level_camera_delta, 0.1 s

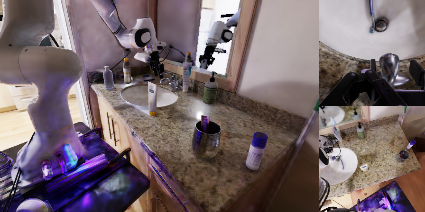R -2 279 1006, 24 96 17, -56 -1 83, 55. Camera 387, 0 44 90, 100 -1 0

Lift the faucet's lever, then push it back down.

R531482528502500495499
